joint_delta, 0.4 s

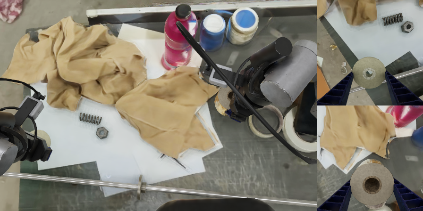R joints -50 -50 33 -100 -68 89 -111, 408 -159 127, 12 29 -95, 93 -38 0, 73. L joints -6 61 -1 -121 61 88 87, 316 333 103, 22 -11 -97, -45 -89 0, 65. Camera 139 34 1096, 26 -1 -97, -3 -100 0

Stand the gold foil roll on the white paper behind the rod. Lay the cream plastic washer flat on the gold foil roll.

R500532530423533519586459 L500500500500500500500459
